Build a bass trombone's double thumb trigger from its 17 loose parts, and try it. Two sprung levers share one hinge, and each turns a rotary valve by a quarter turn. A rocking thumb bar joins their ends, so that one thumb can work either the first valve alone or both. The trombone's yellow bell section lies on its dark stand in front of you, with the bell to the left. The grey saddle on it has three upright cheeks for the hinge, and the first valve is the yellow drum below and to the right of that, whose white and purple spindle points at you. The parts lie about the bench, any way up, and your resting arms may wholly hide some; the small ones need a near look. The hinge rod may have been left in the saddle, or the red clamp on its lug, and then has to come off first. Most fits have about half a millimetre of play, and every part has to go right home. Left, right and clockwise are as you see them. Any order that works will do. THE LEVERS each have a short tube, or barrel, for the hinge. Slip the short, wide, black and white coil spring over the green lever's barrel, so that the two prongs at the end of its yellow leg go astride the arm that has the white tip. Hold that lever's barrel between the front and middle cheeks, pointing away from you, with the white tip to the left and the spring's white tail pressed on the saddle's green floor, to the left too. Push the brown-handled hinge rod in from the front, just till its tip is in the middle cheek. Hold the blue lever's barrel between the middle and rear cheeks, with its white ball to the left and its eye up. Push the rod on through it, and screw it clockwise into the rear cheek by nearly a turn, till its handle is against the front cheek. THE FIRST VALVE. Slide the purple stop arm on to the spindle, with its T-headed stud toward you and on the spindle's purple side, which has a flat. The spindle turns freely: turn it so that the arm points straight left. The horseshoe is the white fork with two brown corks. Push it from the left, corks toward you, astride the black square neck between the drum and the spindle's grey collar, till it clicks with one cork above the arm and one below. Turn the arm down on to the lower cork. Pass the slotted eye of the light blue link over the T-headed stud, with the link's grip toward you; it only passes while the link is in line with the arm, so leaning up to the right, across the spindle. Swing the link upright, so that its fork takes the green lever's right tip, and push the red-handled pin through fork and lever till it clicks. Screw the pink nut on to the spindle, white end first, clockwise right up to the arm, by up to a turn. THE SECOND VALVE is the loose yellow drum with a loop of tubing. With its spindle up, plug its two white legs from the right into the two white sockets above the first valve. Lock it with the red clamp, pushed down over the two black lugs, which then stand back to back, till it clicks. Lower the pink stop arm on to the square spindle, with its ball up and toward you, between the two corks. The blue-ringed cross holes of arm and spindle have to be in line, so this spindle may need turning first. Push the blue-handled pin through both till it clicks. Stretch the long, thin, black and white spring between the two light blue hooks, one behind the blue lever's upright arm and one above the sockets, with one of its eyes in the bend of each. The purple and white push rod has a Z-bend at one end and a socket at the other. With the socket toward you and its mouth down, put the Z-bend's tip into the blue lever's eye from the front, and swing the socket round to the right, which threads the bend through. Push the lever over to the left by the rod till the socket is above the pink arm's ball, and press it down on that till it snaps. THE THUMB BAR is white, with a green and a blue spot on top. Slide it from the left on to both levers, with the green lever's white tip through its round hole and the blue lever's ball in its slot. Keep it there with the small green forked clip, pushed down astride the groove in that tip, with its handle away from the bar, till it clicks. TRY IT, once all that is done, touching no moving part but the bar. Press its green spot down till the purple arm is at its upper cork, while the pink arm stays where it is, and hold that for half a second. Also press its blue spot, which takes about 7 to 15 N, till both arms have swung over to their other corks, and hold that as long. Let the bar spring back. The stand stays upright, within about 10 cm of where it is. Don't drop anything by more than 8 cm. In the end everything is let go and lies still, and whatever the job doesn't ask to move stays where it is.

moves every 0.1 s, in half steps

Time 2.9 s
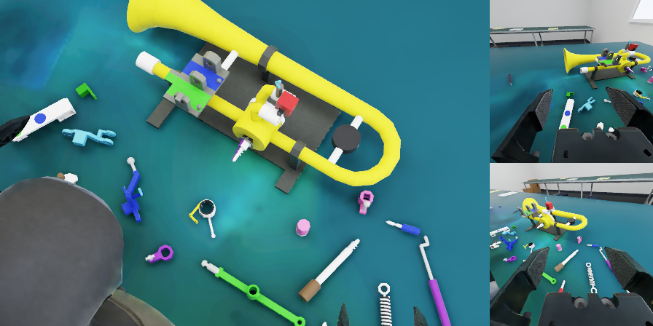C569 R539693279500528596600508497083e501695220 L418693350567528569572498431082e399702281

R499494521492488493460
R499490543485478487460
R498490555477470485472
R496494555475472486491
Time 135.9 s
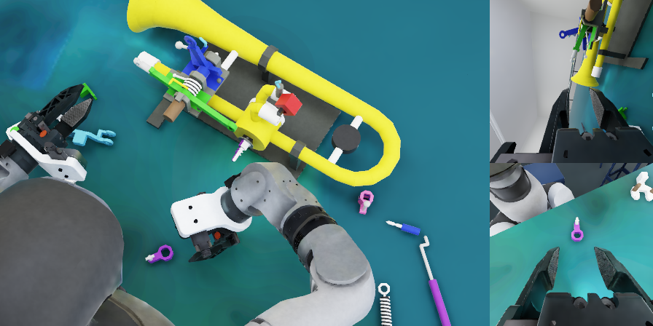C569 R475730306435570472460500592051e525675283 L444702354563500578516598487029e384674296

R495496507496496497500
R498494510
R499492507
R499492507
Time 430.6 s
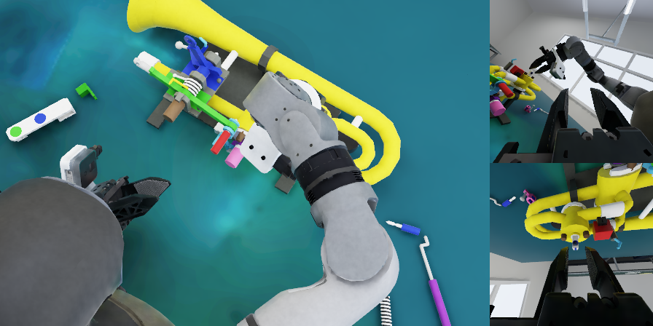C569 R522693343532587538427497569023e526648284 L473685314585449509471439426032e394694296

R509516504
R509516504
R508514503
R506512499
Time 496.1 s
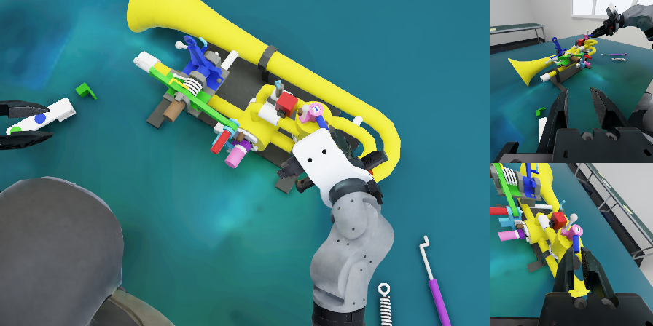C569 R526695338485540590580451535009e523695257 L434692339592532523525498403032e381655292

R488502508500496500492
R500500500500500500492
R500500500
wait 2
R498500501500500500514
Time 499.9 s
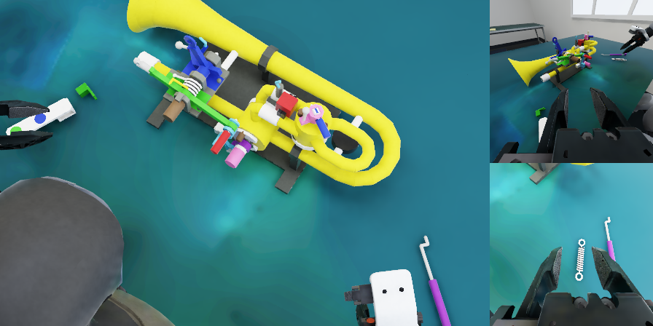C569 R545719284500578563599492510043e516690224 L434692339592532523525498403032e381655292

R522532442483516511500
R521524452486512507500
R517520458489510505500
R515516463491510504500
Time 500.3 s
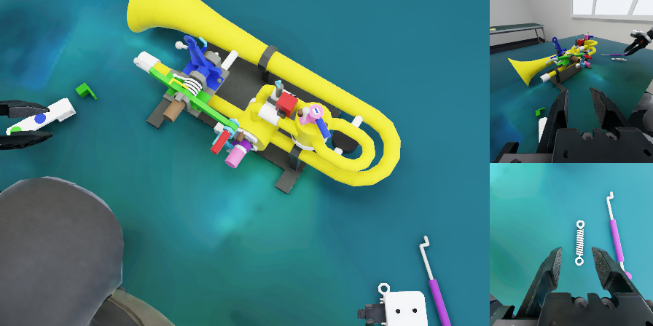C569 R548723277500582557600498504043e515689222 L434692339592532523525498403032e381655292

R513514469491508504500
R511512472493508504500
R510510475492506502500
R509508478494506501500
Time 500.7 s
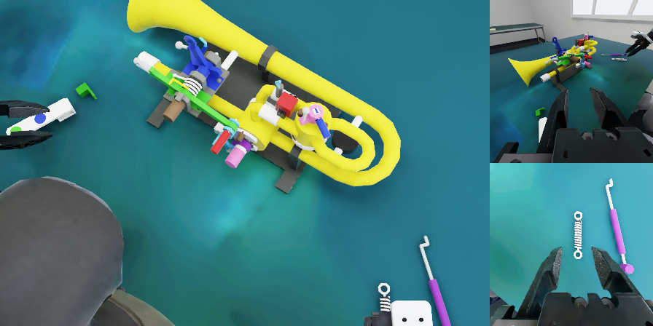C569 R549725274499584555600500501043e515688222 L434692339592532523525498403032e381655292

R509508478494506501500
R509508478494506501500
R509508478494506501500
R508506480494504501500
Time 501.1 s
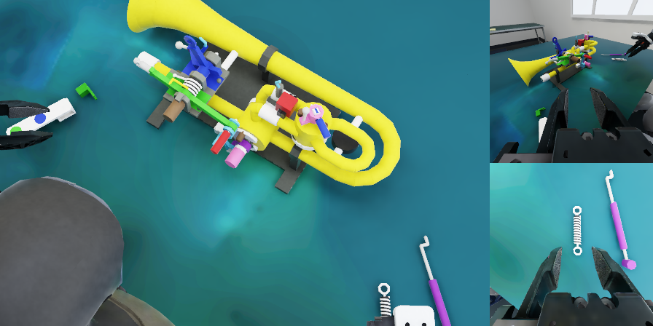C569 R550726272499585553600502499043e515688221 L434692339592532523525498403032e381655292

R507504483495502498500
R506502486
R505502488
R505502488
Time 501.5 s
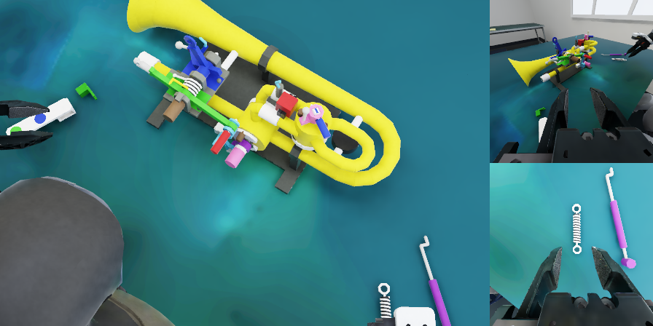C569 R550727272499585553600502500043e515688221 L434692339592532523525498403032e381655292

R505502488
R504500491
R503500496
hold
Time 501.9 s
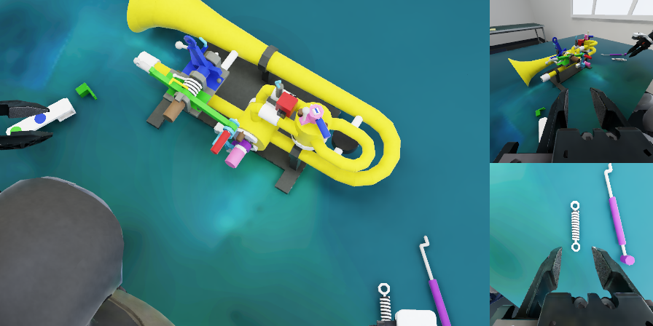C569 R550727271500586552600501499043e515687221 L434692339592532523525498403032e381655292

hold
hold
R499516507497500504486
R501532515496500506486
R498540519495500507492
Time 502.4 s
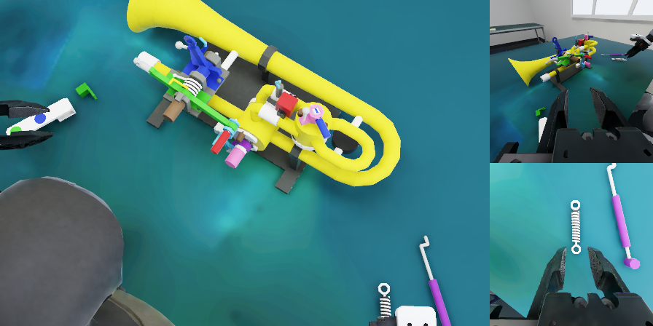C569 R550729272498586551600503498031e516688222 L434692339592532523525498403032e381655292

R499540516494500505500
R496534515
R497530513
R497518508
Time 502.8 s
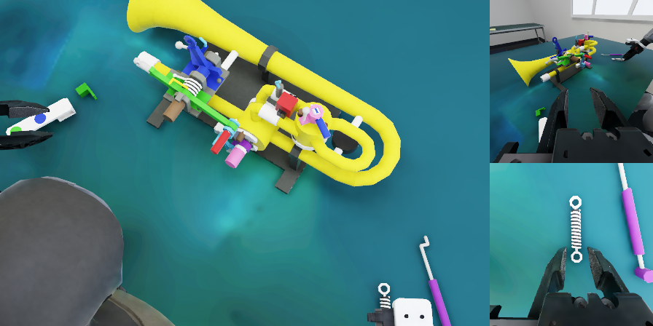C569 R550735274497588548600505498030e517690225 L434692339592532523525498403032e381655292

R496510506
R496504504502498499470
R496502506503498501470
R498502505503498501485
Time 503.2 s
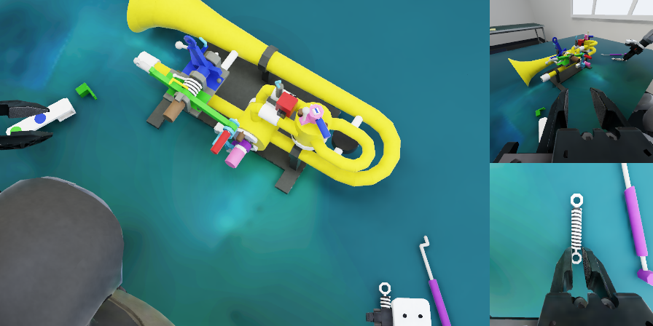C569 R550736275497588548600504498012e517690226 L434692339592532523525498403032e381655292

R497502504501500502489
R497502504500500500489
R496502502500500500489
R496478502
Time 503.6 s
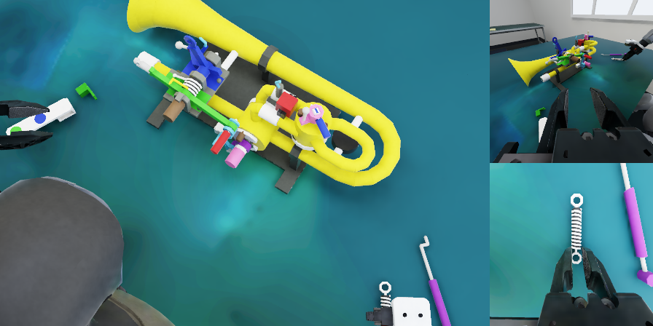C569 R550735275497588548600504498012e517690226 L434692339592532523525498403032e381655292

R496456502
R500438500
R502432504
R499454503
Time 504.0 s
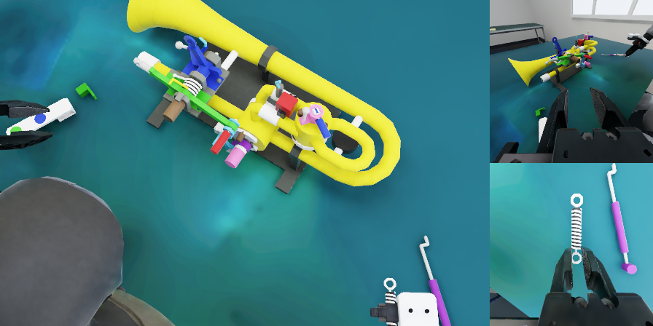C569 R551727275498588548600504499012e519687225 L434692339592532523525498403032e381655292

R499476503
R500492500
R500496500
R502496499
R501496502
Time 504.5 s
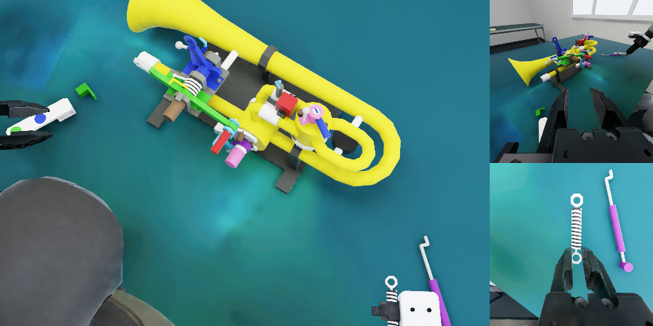C569 R550725275497588548600504498012e520686224 L434692339592532523525498403032e381655292

R501496502
hold
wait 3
R487478513503486492490
R475458526505472484490
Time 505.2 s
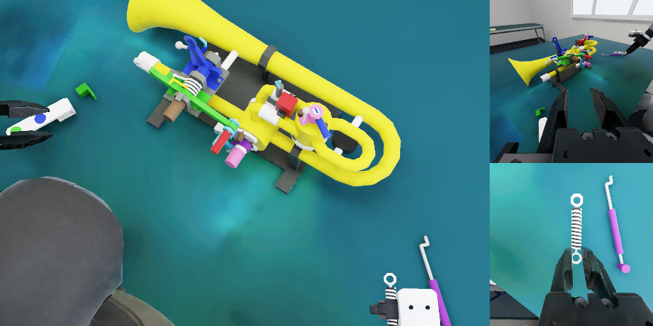C569 R549723276497587549600501503012e520686224 L434692339592532523525498403032e381655292

R462444541507462479490
R459442552506460477490
R450442565506462477490
R446444576507462479490
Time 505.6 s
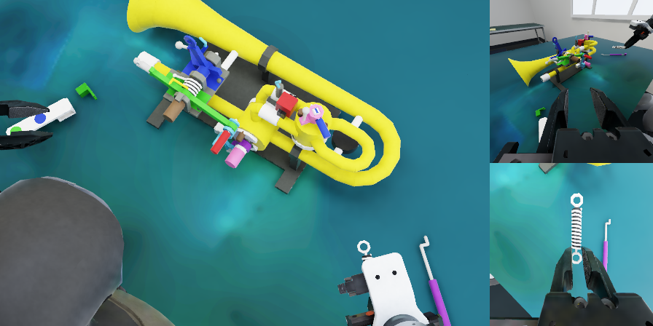C569 R542711287498585553595486527012e524682227 L434692339592532523525498403032e381655292

R446456572504468482490
R454466564502474486490
R457474557501478488490
R473488536499486494490
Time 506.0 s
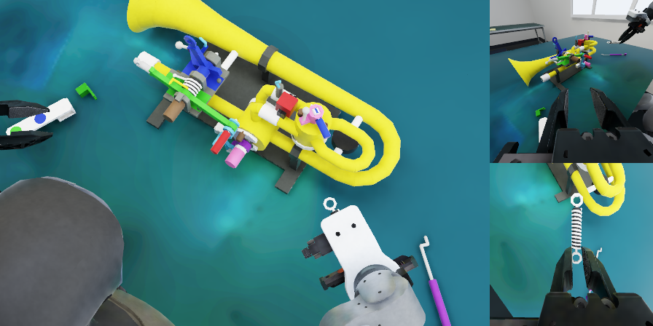C569 R534703299497583555587475543012e531679237 L434692339592532523525498403032e381655292

R474490538497488495490
R471484548500486491490
R464476563501480488490
R474494538496488493490
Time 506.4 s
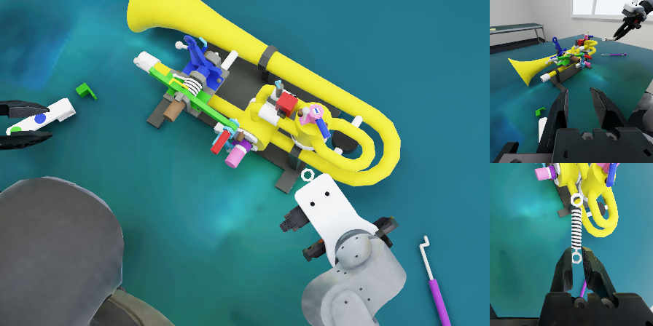C569 R528698309495582557580469552012e535675247 L434692339592532523525498403032e381655292

R477496538495490494490
R476490550498488492490
R470480564502484490490
R480496541497490495490
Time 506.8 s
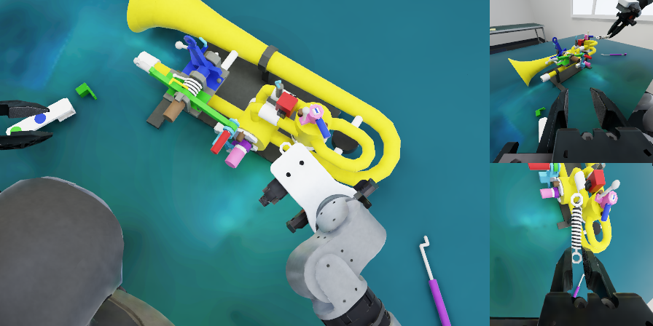C569 R522695318494582557572464559012e536671258 L434692339592532523525498403032e381655292

R479496544496492493490
R477486556500490491490
R471476571504486489490
R484488548500492491490
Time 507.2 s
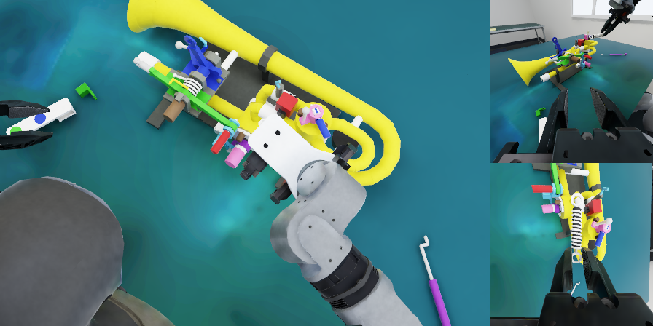C569 R517692327492583556565462566012e535668269 L434692339592532523525498403032e381655292

R486486552502494490490
R480480564504492489490
R471474577505488488490
R486482556504492491490e481472538
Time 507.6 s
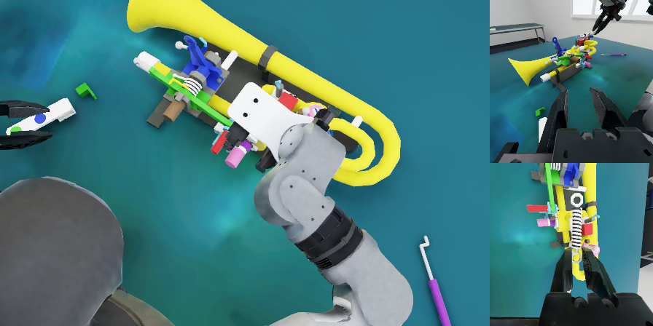C569 R512689337492582556558458569012e531664278 L434692339592532523525498403032e381655292

R488482555504492491490e480472537
R477480561503490492490
R467474577505488488490
R483480555504492491490
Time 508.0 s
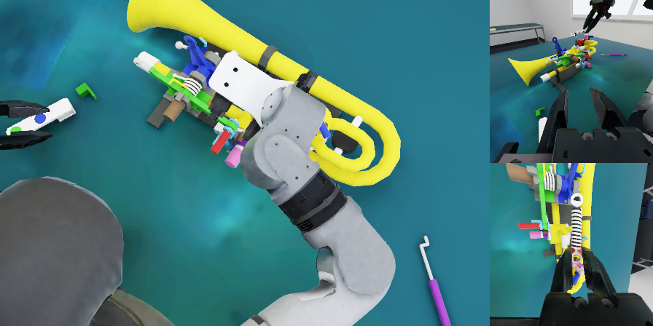C569 R507687347491583556551456574012e526660285 L434692339592532523525498403032e381655292

R487476558506494490490
R482472563506492490490
R480470559508492489490
R488484548506496490490
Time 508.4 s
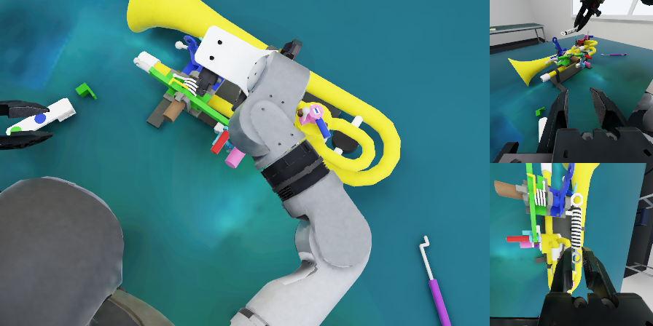C569 R503686355491583556546454576012e521658291 L434692339592532523525498403032e381655292

R485492541507496492490
R481492538507496492490
R490486530508498494490
R494488523508500494490
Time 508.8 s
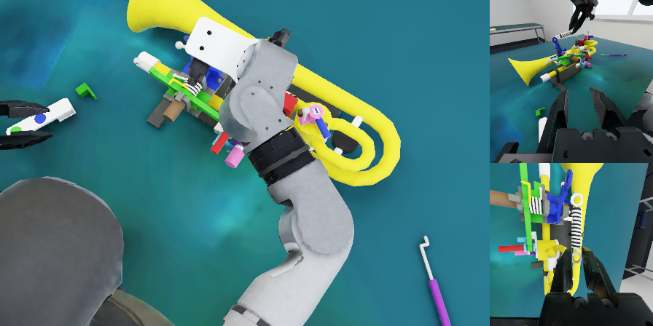C569 R500687359491583556544453577012e517658294 L434692339592532523525498403032e381655292

R492492520506500495490
R489494519506500495490
R493494517506500495490
R495492516506500495490
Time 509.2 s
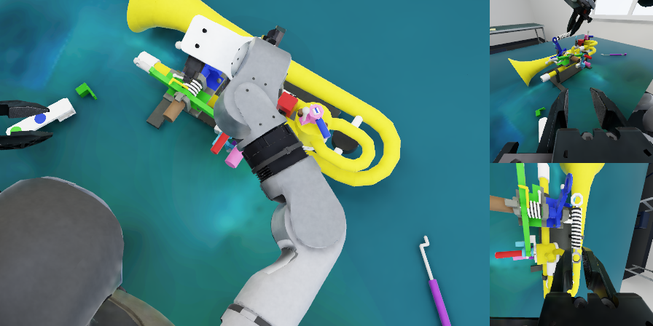C569 R498689361491582556544453577012e515659295 L434692339592532523525498403032e381655292

R494494514506500495490
R494494514506500495490
R494492514506500495490
R497490513506502495490
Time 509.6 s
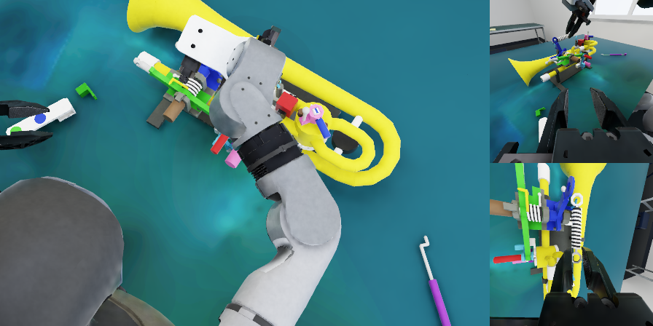C569 R497690362491582556544453576012e514660296 L434692339592532523525498403032e381655292

R501488511506502495490
R502486508506500495490
R500486509504500496490
R500484509506500495490
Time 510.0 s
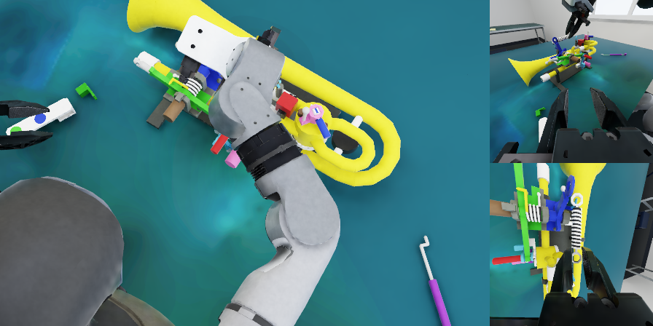C569 R497691362491582556544453576012e514660296 L434692339592532523525498403032e381655292

R500484509506500495490
R499486507504500496490
R500490504
R501494502
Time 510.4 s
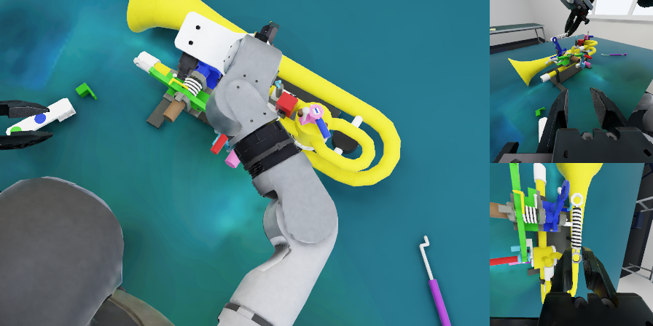C569 R497689363493581558543450575012e513659296 L434692339592532523525498403032e381655292

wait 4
R500502500499498498490
R498504501498496496490
R498508501
R498512501
